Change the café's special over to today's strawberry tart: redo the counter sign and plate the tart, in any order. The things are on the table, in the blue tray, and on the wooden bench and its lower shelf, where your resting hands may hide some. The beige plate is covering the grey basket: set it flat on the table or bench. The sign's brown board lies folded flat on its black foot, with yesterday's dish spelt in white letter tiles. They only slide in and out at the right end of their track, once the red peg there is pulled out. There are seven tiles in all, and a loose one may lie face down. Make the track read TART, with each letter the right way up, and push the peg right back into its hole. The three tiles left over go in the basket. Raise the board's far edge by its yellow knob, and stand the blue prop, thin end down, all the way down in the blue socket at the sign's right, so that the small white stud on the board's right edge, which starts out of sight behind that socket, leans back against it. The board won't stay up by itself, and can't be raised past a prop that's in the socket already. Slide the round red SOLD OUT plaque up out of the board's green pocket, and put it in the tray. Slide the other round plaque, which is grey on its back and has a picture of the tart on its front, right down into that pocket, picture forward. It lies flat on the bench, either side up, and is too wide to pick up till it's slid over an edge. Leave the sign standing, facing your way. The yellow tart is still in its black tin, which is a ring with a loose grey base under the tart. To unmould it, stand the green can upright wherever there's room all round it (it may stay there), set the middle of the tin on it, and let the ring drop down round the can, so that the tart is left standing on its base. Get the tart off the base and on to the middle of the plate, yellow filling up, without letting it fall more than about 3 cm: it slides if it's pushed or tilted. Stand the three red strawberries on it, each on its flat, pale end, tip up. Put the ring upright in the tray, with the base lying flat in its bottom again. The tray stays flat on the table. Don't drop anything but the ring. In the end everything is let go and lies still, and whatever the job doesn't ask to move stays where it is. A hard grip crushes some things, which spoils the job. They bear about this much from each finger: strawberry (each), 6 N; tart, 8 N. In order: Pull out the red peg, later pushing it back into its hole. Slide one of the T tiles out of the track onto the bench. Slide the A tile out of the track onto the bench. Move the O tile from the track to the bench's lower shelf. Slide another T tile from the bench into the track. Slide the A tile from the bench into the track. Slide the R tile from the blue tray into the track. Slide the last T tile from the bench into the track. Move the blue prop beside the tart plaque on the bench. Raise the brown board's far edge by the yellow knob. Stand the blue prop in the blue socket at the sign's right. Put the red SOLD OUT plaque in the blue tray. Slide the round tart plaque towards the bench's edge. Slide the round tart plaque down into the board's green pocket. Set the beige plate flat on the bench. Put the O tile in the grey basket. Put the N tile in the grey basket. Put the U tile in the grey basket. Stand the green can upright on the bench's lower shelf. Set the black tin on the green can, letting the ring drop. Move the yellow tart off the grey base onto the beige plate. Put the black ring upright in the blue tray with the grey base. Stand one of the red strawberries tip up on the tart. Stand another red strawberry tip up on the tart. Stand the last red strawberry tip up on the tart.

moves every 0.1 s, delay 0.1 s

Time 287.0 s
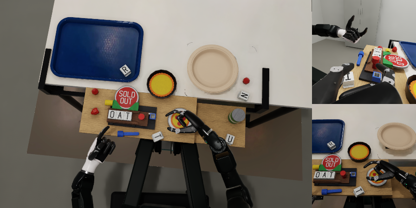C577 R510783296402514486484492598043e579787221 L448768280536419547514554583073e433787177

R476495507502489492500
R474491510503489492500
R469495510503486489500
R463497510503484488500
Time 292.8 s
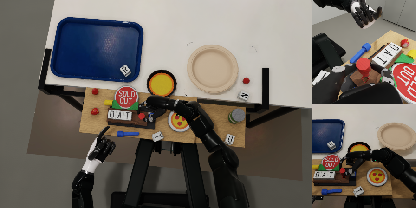C577 R482789303433550445437500577024e561764255 L448768280536419547514554583073e432787177

R520488495503508498490 L500500501505503506476
R532488494505509498490 L500501503507504508491e472493510
R539495493504509497490 L501500504508505509500e466491512
R541496493504509498490 L502502503507507510500
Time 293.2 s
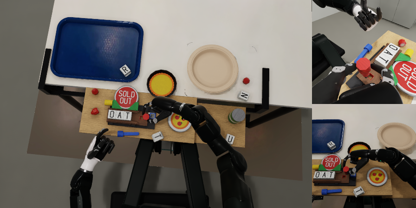C577 R489783301430553453443498582024e570767252 L448768280543419540512549586048e428786179

R529498496503506499490 L501501503505505507500
R530500496502506498490 L502501504505504507500
R534498495502507498490 L504501504507505508500e481494514
R539496492503507498490 L504501504508506509500e480493517
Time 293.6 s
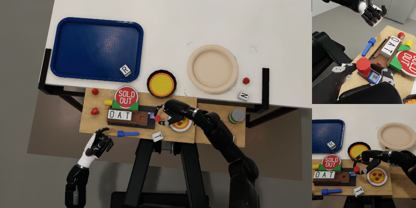C577 R501781299427556460450496586024e581770246 L449769281553421531513543589048e421785183

R531501495502506498490 L503501503505505507500
R530502495502506498490 L502501504505504506500
R533501494503507498490 L503502504506505508500
R539500492503507498490 L503502506507505509500
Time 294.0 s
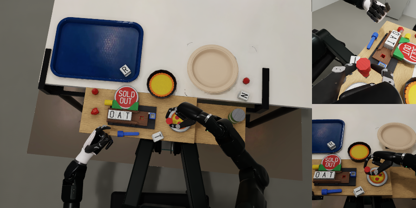C577 R512779296426558467456494590024e591771240 L450770282562424521515538591048e416783188

R531502495502506499490 L502500505505504507500
R531501495502506499490e515506480 L502500505505504507500
R534499495502507499490e517505477 L503501504507505509500
R538499492502507499490 L503501506507505509500
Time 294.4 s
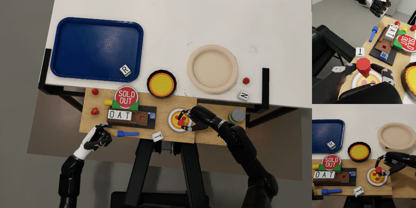C577 R524778294424560476463491592024e599772233 L451771283571430512517532593048e413782193

R530502494501505498490 L502500505505503506500
R529502493501505498490 L503501505505503507500
R533500492502505498490 L504502504506505509500
R539500491503506498490 L503501506507505510500
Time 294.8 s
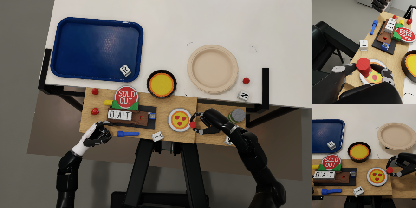C577 R536777292424562482469489595024e605772225 L452772284578437503518527594048e411781198

R530502494502505498490e512501479 L502500505505503507500
R528502493502505499490e510502478 L502500505505503507500
R531501491502505499490 L503502504506505509500
R538501490502506498490 L502501506507505510500
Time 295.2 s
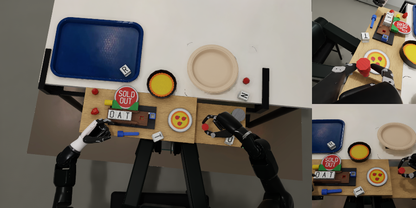C577 R548776290424564489476487596024e611772217 L453773286584446495520523595048e409780203

R529502493501505498490 L502499506505503507500e502500513
R528502493502505498490 L502500505505503507500e504501512
R532501493503506499490 L502500506506503508500
R539502492502507498490 L504501507506504509500
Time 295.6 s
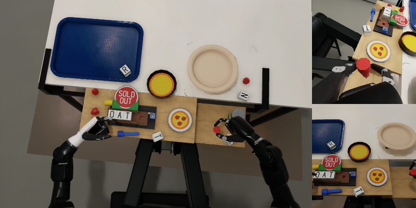C577 R559776287424565496482485597024e616770209 L453774287590458487523519596048e408779208

R530503493501506498490 L503500505505503507500
R530503493502506498490 L503501505505503508500
R533502492503506499490 L504503504505504510500e502499512
R540503491502507499490 L504502505505504511500e503499514
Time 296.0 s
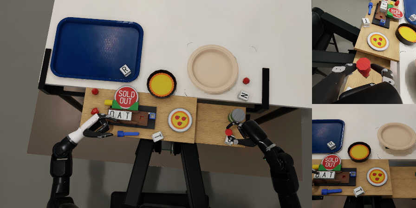C577 R571775284426567504488482598024e620768201 L455776289593469480525515596048e408778212

R529504493501506499490 L502498506504502506500
R529505493501506498490 L503499506505502506500
R532505492503507498490 L504502506506503509500
R540506491503509498490 L504501507506504511500
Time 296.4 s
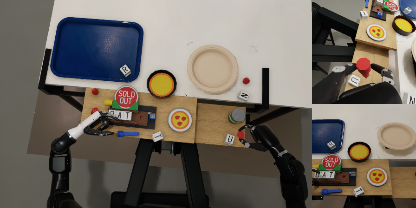C577 R583776282427568511495479598024e623766193 L456777291595481476527512596048e408777216

R527507492501506499490 L503500505504503508500
R523509493502507499490 L504500505506503510500
R523510494504509499490 L506504506507503515500
R517508496503506499490 L507503509508503518500
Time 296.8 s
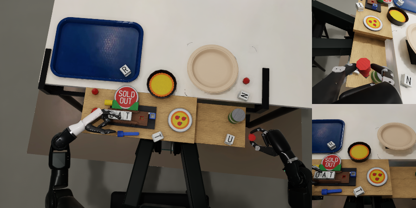C577 R594777280430568521505475597024e624765186 L457779292596496471529511595048e407776219

R507508496 L506502511509503518500e498493515
R501504499 L506502510508503518500e499494514
L507502510507502517500
L507502510508501518500
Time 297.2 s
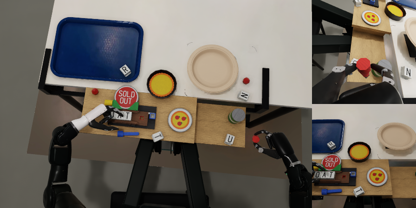C577 R597779278431568524508474596024e623765183 L460782296592524469530508595048e406773224

L507503509508500519500
L507503509507499518500
L508503509507499518500
L509504509507498518500
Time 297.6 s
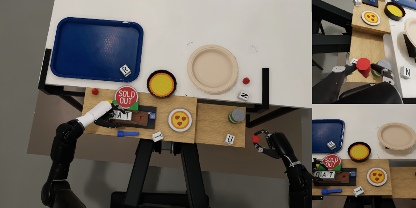C577 R597779279431568524508474596024e623765183 L462785299582550473527507596048e405771227

L510503508507498517500
L509504507506497517500
L508505506505496515500
L507503503504498509500
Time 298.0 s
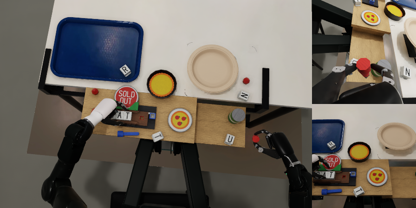C577 R597779279431568524508474596024e623765183 L463787303568571483520505598048e406770231

L506503501503498508500
L505506502503497510500
L507505502503497510500e518511505
L507503501502498506500e520514503
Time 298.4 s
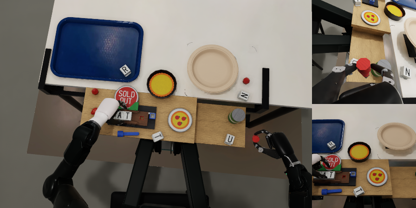C577 R597779279431568524508474596024e623765183 L463790304555583491514502599048e408771233

L509502500502498504500
L505504501503497507500
L504504499501498505500
L505501498e509506500
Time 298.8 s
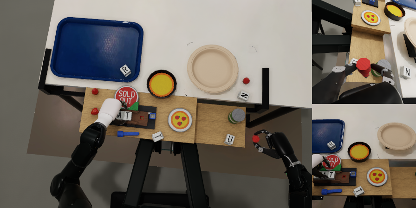C577 R597779279431568524508474596024e623765183 L465791305550587495510500599048e412774233

L502499500e508505499
L502499500
hold
hold
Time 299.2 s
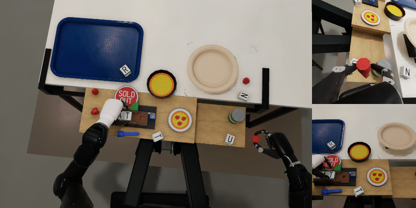C577 R597779279431568524508474596024e623765183 L466791305549587495510500600048e414775233

hold
L500507500
L501512500
L501514499
L500513499e513512490
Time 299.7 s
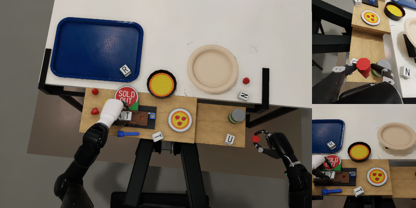C577 R597779279431568524508474596024e623765183 L466793305549587495510500599048e415776232

L500512499e514512490
L501511498
L499511498
L498509499
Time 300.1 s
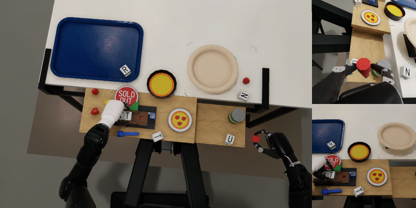C577 R597779279431568524508474596024e623765183 L466797305549587495511500599048e419779230

L500504501
L501501502e508504499
L501500502501500500475e507504499
L502500501501500499475
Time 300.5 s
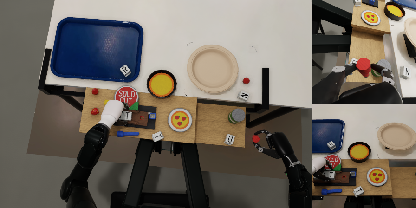C577 R597779279431568524508474596024e623765183 L466798305549587496510499599035e420780229

L500501500500500500493
L499501500500500500493
L499501500500499500493
hold
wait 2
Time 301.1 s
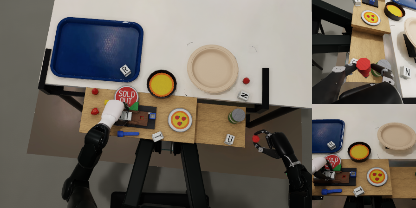C577 R597779279431568524508474596024e623765183 L466798305549587496510499599035e421780229

hold
L508500499
L515499498
L521499498
L525500497
L526500497
